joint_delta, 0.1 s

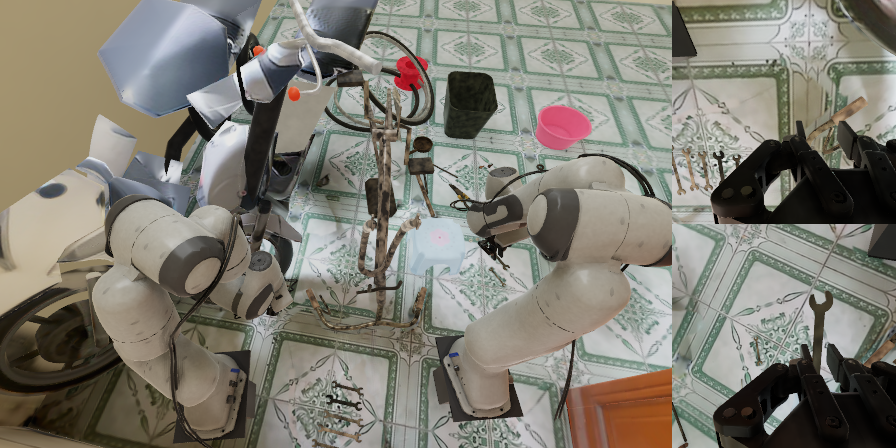R joints 11 1 -28 -153 -26 137 -10, 318 -546 381, -31 -22 -93, -25 96 -14, 22. L joints -35 14 -6 -170 -10 183 74, 235 210 278, -1 0 -100, 96 -27 -1, 39. Camera -167 18 1434, 53 -2 -85, -7 -100 -2

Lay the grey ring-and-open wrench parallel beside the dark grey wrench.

R528295543421498364537478 L500500500500500500500499
